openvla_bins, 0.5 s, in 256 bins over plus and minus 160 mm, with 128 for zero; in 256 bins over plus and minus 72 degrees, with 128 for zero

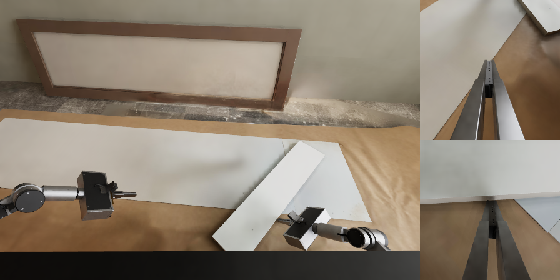R 295 336 832, -37 21 90, 76 -49 43, 0. L -293 207 756, 63 22 74, 47 66 -59, 0. Base. Camera 865, 0 -66 -75

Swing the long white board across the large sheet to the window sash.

90 121 134 128 124 125 0 128 128 128 128 128 128 0 128 128 128
